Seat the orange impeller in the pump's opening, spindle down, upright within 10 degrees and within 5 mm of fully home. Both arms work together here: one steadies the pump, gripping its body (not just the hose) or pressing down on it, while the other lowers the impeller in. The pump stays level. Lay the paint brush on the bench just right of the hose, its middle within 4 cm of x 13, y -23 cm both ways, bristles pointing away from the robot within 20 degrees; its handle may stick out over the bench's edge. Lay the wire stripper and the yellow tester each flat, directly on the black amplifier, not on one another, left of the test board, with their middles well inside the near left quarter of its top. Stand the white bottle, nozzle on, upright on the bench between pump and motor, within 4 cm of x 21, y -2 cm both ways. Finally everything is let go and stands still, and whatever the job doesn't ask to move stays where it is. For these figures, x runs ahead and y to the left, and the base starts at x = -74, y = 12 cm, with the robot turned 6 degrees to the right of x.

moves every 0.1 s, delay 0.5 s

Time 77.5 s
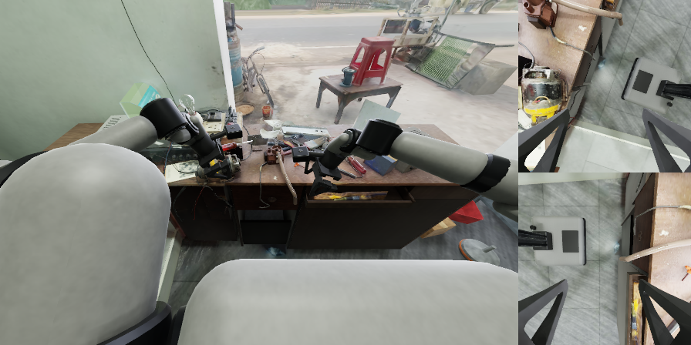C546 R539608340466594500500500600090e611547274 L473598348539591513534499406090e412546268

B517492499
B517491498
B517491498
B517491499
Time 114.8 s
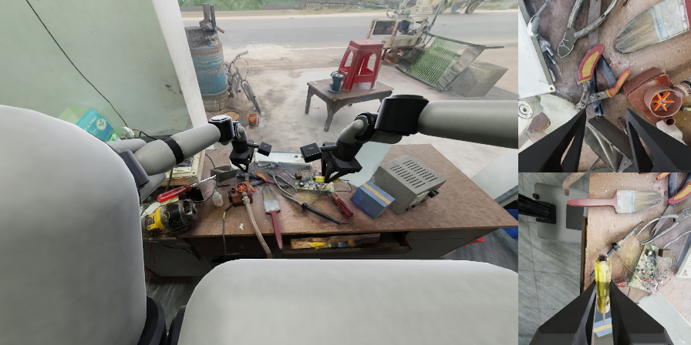C546 R548596333482598497484500599015e610519270 L490626378514599502467507406048e443551297

L505498502
L504498502
L503497502
L504498501
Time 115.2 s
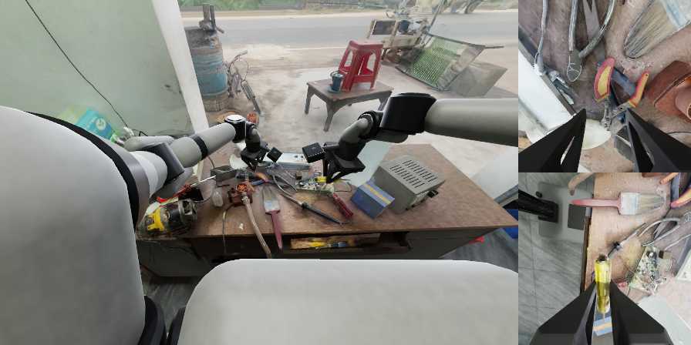C546 R548596332482598496483501599015e610518269 L498629382508600502446506416048e453552302

L504498501
L503498501
L503498501
L502498501
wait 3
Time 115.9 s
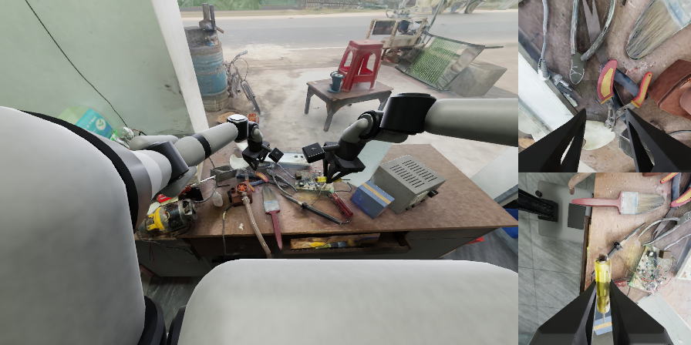C546 R548596332482598496483501599015e610518269 L498629382507600503445506417048e455552302

hold
L500502500
L501505499500499499500
L503514499
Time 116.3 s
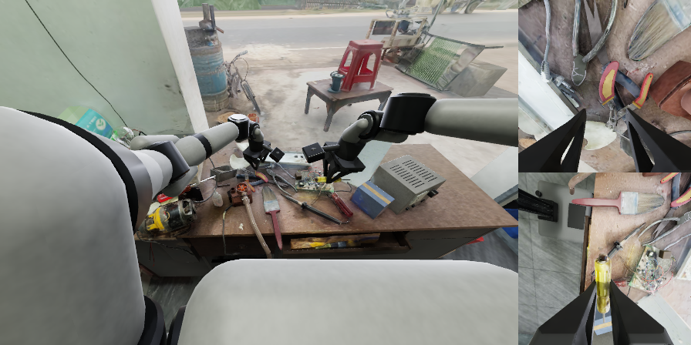C546 R548596332482598496483501599015e610518269 L499629382507600503444507417048e455552302

L504521499499498499500
L505528496
L507528496499498499500
L506522498
L505517498
L504510499
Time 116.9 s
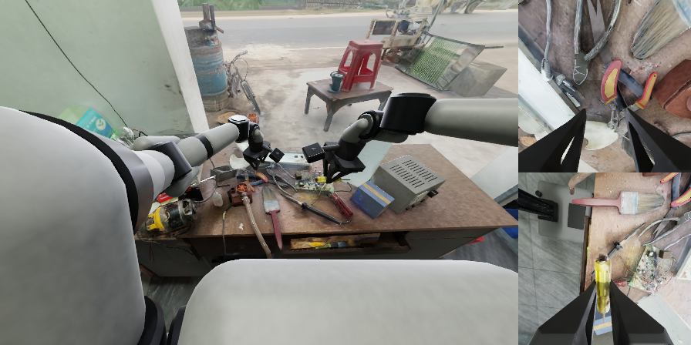C546 R548596332482598496483501599015e610518269 L498632383507600504446507416048e457553303

L504506498
L503503498
L501502499
hold
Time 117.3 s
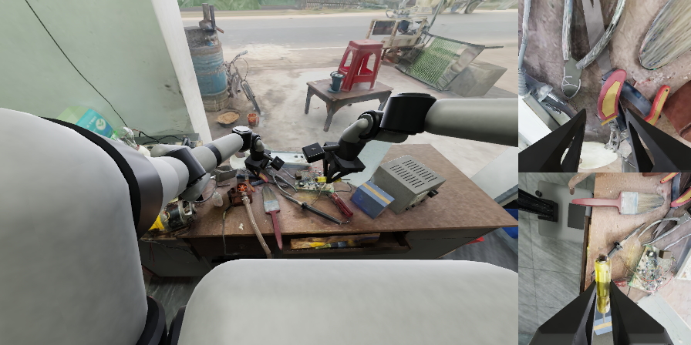C546 R548596332482598496483501599015e610518269 L500641383507600503447507415048e462557303

hold
hold
hold
hold
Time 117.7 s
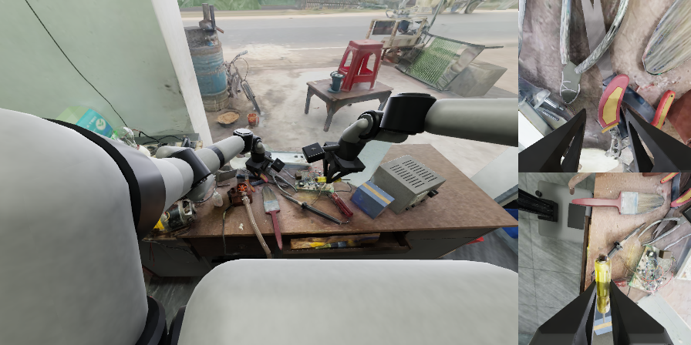C546 R548596332482598496483501599015e610518269 L500643383508600503447507416048e464557303

hold
hold
hold
L500500499500500500491
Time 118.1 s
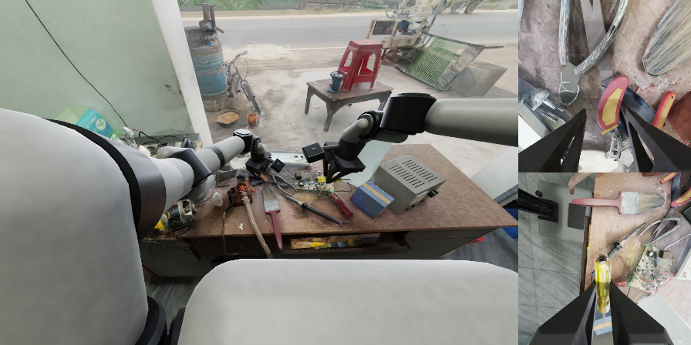C546 R548596332482598496483501599015e610518269 L500643382508600503447507415048e464558303

L500500499500500500491
L500501498500500500482
L500501498500500500482
L501500498500500500482
L501499498500500500482
L501492498500500500491
L501485498500499500491
L502470498500499500491
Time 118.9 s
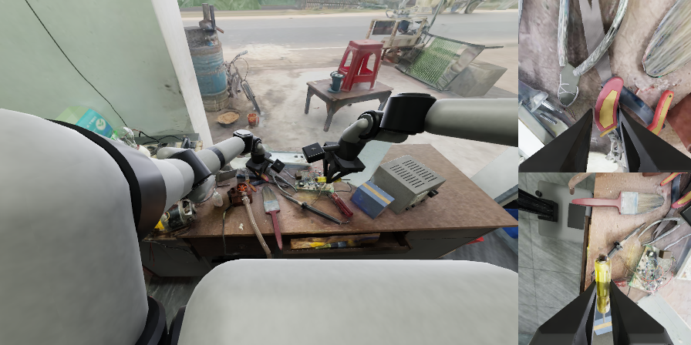C546 R548596332482598496483501599015e610518269 L501643382508600503447507416031e464558303

L500459498
L496449499500498501490
L492448495499497501490
L483454482498492501490
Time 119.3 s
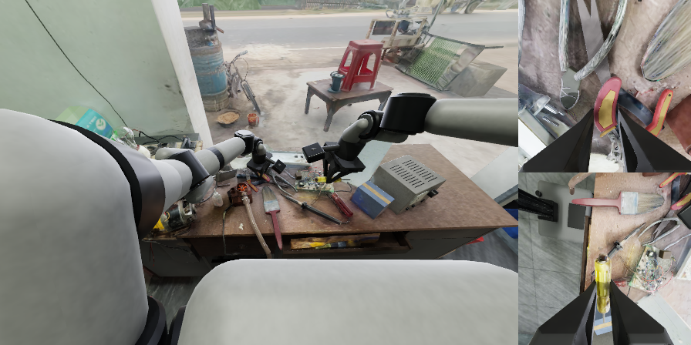C546 R548596332482598496483501599015e610518269 L502643381509600504446508416029e462557303

L476460471497487500490
L469468459496483500490
L464471454496480500490
L464472451496480499490
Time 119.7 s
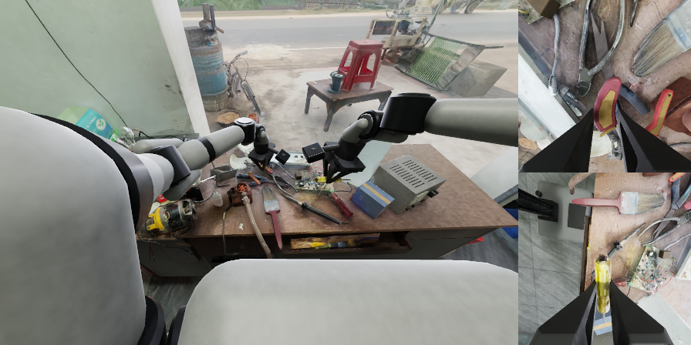C546 R548596332482598496483501599015e610518269 L504627380510599504447508415029e453553301

L465472452496480499490
L464473455497479499490
L464474457497480499490
L456478469498480498490
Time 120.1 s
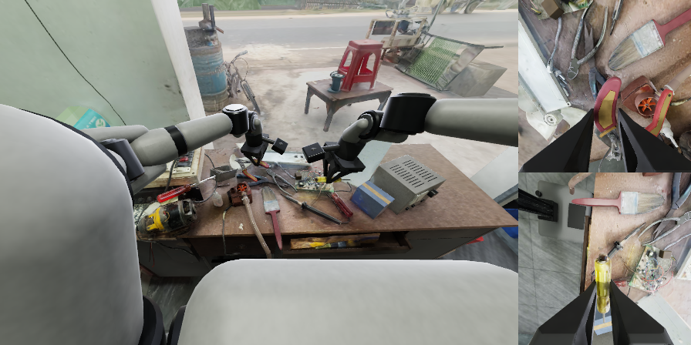C546 R548596332482598496483501599015e610518269 L497612368511599503465506407029e438544295

L449481481499480497490
L445489491498481497490
L447494496498483497490
L462496499499488498490
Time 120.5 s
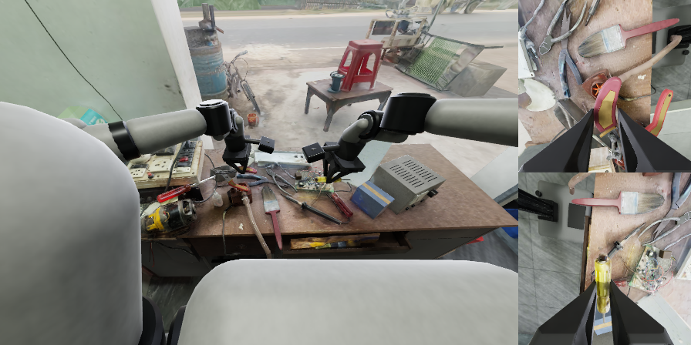C546 R548596332482598496483501599015e610518269 L483600346514599501495501400029e421534280

L475498498499493498490e497485487
L489499497499497498490e500489494
L495497498
L499495500
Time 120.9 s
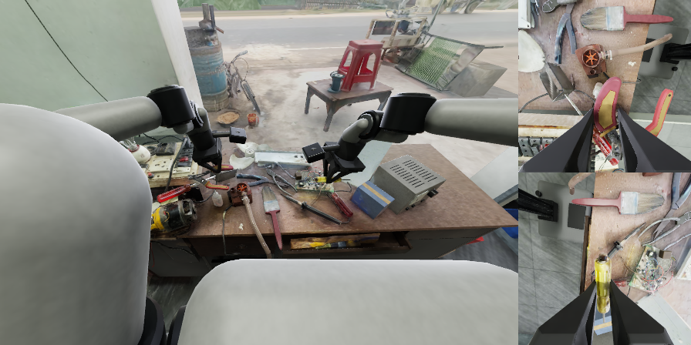C546 R548596332482598496483501599015e610518269 L466594344518598505518502402029e414527269

L500497499
L500497499
L500497499
L499498499
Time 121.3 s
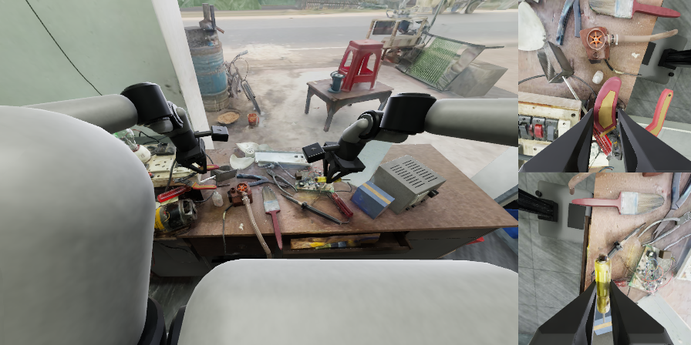C546 R548596332482598496483501599015e610518269 L457594343519598505527500404029e412523265

hold
hold
hold
hold
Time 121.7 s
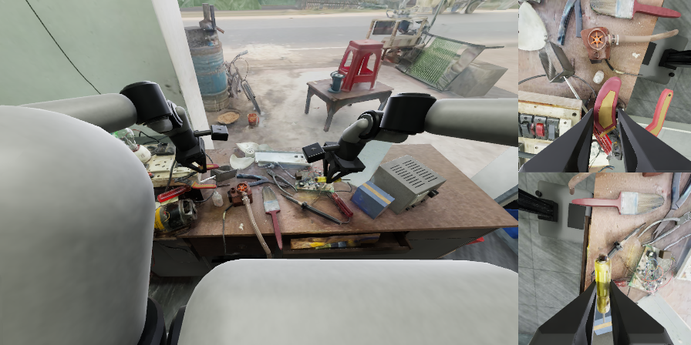C546 R548596332482598496483501599015e610518269 L457594343519598506527500404029e412523264

B501504502
B502509505
B503514507
B504517508
B504518508
B504519508
B503519508
